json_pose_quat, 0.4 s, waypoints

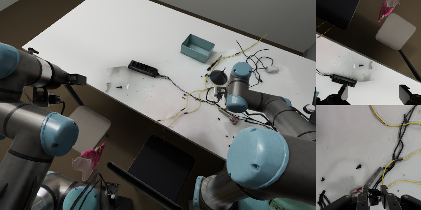R 475 -336 100, 2 -17 -99, 100 -7 3, 25. L 378 355 427, 48 -1 -88, 1 100 -1, 88. Camera 0 49 952, 49 -1 -87, 1 -100 2
{"right": {"position": [0.475, -0.336, 0.100], "rotation": [0.069, 0.731, 0.677, -0.051], "gripper": 0.025}, "left": {"position": [0.378, 0.355, 0.427], "rotation": [0.247, 0.005, 0.969, -0.006], "gripper": 0.088}}

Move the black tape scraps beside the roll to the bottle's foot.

{"right": {"position": [0.415, -0.499, 0.097], "rotation": [0.089, 0.631, 0.768, -0.064], "gripper": 0.000}}
